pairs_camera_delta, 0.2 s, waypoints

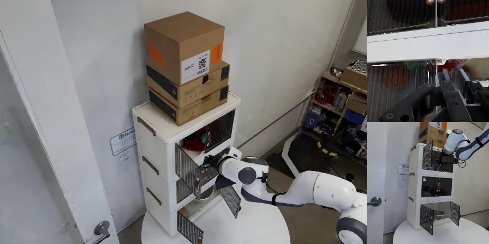R 124 176 1404, -35 -10 93, -91 27 -31, 16. Camera 1664, 0 -77 -64

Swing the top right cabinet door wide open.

position x=+3 y=-21 z=-49 rotation rx=-0.7 ry=+0.1 rz=-0.8 grip=+1
